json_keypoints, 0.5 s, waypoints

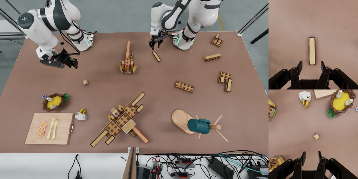R 412 -414 280, -1 0 -100, -21 -98 0, 43. L 99 219 92, 21 11 -97, 43 -90 -1, 59. Camera 827 28 939, -34 -2 -94, 0 100 -2
{"right": {"points": [413.0, -414.2, 399.8, 418.9, -382.7, 279.9, 405.5, -444.7, 279.7]}, "left": {"points": [73.3, 205.2, 208.1, 116.0, 182.8, 91.3, 81.9, 254.5, 92.0]}}

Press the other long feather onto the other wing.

{"right": {"points": [411.7, -413.8, 400.2, 418.6, -383.0, 280.2, 405.5, -444.5, 280.1]}, "left": {"points": [76.3, 211.4, 196.3, 121.4, 189.8, 80.2, 85.9, 260.9, 80.4]}}
